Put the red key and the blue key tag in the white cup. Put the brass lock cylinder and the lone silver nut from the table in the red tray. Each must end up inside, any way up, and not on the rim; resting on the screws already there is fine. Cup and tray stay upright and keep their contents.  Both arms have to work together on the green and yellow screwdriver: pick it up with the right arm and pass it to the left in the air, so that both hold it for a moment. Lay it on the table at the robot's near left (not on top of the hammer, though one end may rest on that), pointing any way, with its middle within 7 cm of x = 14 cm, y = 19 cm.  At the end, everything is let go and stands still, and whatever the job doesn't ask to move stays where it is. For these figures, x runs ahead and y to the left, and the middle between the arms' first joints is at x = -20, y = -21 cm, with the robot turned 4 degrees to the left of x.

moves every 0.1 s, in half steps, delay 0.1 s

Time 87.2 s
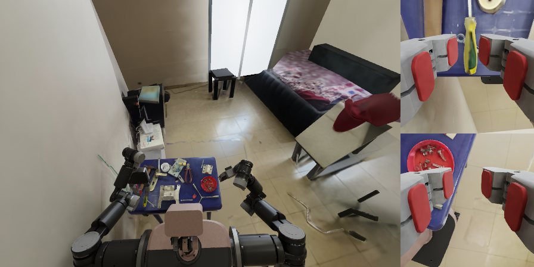C549 R541773383486594531592501539048e578729334 L394798363500598480600500500025e389722330

L500500500500500500510
hold
R500500500500500500505
L500500500500500500508
hold
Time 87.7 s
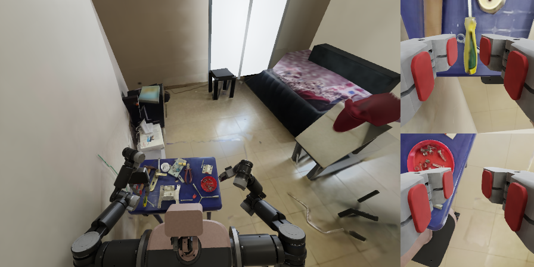C549 R541773383486594531592501539044e578729334 L394798363500598480600500500034e389722330

R500500500500500500505
hold
hold
L500500500500500500507
hold
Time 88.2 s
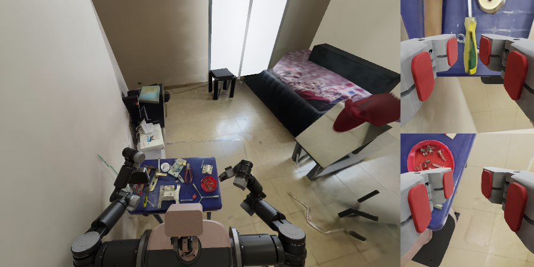C549 R541773383486594531592501539048e578729334 L394798363500598480600500500036e389722330

hold
L500500500500500500510
R500500500500500500505
hold
L500500500500500500509
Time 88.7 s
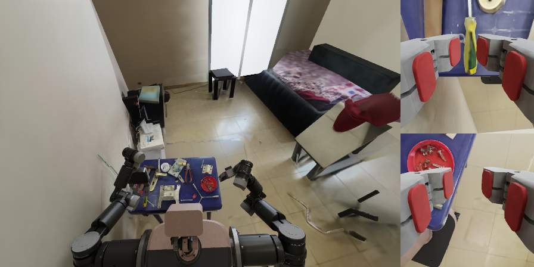C549 R541773383486594531592501539043e578729334 L394798363500598480600500500038e389722330

R500500500500500500505
hold
hold
hold
L500500500500500500507
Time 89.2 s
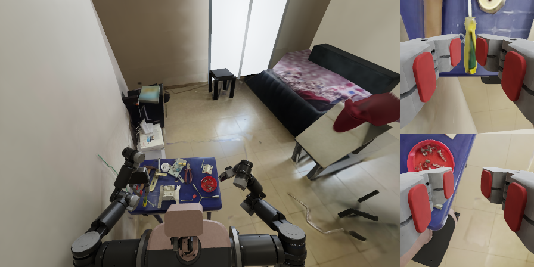C549 R541773383486594531592501539048e578729334 L394798363500598480600500500038e389722330

hold
hold
R500500500500500500506 L500500500500500500510
hold
hold
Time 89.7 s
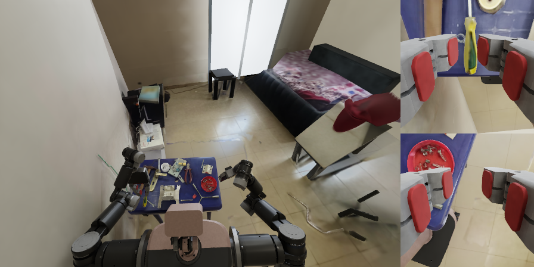C549 R541773383486594531592501539043e578729334 L394798363500598480600500500029e389722330

L500500500500500500508
hold
hold
hold
R500500500500500500505
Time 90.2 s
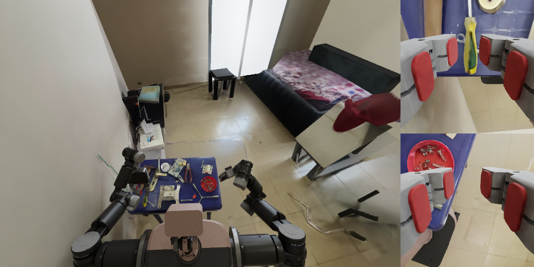C549 R541773383486594531592501539046e578729334 L394798363500598480600500500032e389722330

L500500500500500500507
hold
R500500500500500500505
L500500500500500500509
hold
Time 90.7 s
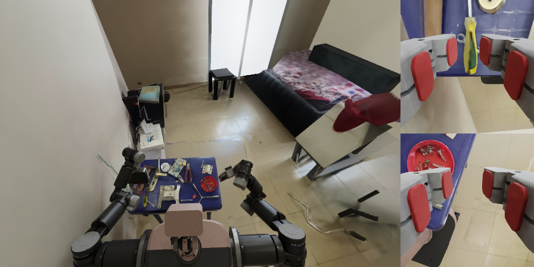C549 R541773383486594531592501539044e578729334 L394798363500598480600500500033e389722330

hold
L500500500500500500509
hold
L502482501502502499540
R500500500500500500505 L503464503502502499540
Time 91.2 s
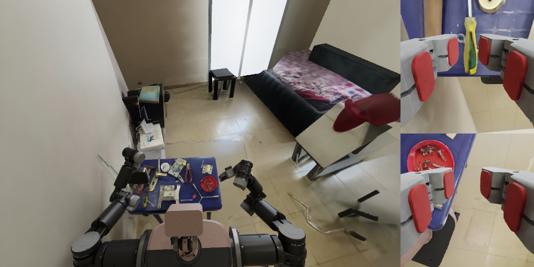C549 R541773383486594531592501539046e578729334 L394797363500598480600500500047e389722331

L528444523509512495519
L550430541517522493505
L576436556526532488500
L591448566531538486506
L606464553531538486500
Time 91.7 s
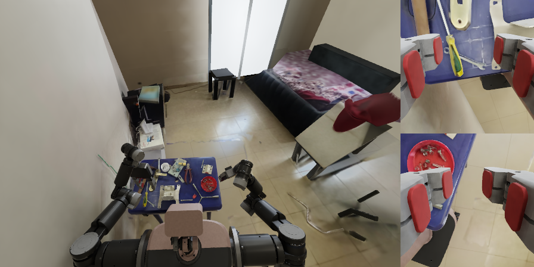C549 R541773383486594531592501539044e578729334 L409782375506600497597494478075e395718332

L616474538529538487500
L623490521526536488506
L627500512524532489500
L628508501524530489500
R500500500500500500505 L628512495522530491500
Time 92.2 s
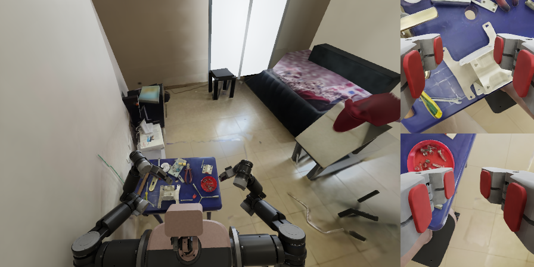C549 R541773383486594531592501539045e578729334 L438779381518597517586492450078e404724329

L626524481519526492500
L620532470517522493506
L612542456513518494500
L607548445511514495500e513550467
L602552442509512495500e507544469
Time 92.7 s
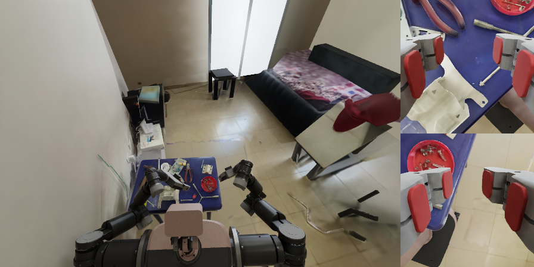C549 R541773383486594531592501539045e578729334 L473787373531591528573497432077e413739320

L593554442508512498500
R500500500500500500506 L566538457504510499507
L541524471502506499500
L519510488
L505504496500502500506
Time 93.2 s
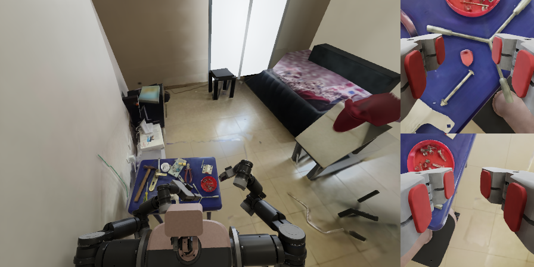C549 R541773383486594531592501539048e578729334 L488796364534589530568499427078e415745314

hold
hold
hold
hold
L500500500500500500505
